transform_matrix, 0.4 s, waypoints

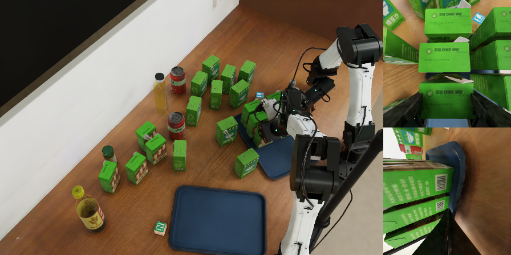R 251 -304 20, 34 81 -48, -17 -44 -88, 0. L 276 -149 79, 45 -25 -86, -49 -87 0, 53. Camera 78 580 1101, 33 -47 -82, -82 -58 0
right matrix: 0.925 -0.175 0.338 0.251 -0.380 -0.444 0.811 -0.304 0.009 -0.879 -0.477 0.020; gripper: 0.000
left matrix: 0.746 -0.491 0.450 0.276 -0.422 -0.871 -0.251 -0.149 0.515 -0.002 -0.857 0.079; gripper: 0.053

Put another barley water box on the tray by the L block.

right matrix: 0.938 -0.193 0.289 0.240 -0.348 -0.492 0.798 -0.306 -0.012 -0.849 -0.529 0.010
left matrix: 0.736 -0.494 0.463 0.279 -0.412 -0.870 -0.272 -0.154 0.537 0.009 -0.843 0.106; gripper: 0.077
